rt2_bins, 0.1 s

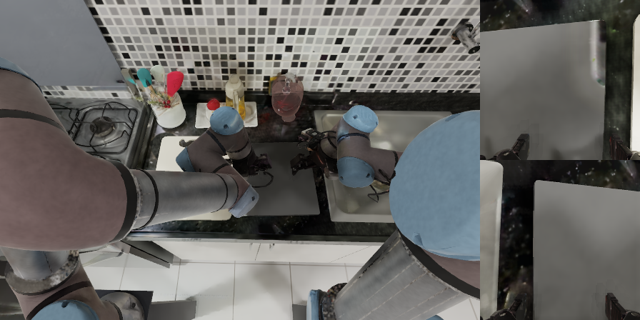R 453 -207 31, -1 24 -97, -3 97 24, 87. L 447 -22 34, 1 -24 -97, -3 97 -24, 88. Camera 72 1 806, 49 2 -87, 2 -100 -1

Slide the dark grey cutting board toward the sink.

0 128 128 127 128 128 128 0 128 128 127 128 128 128 0
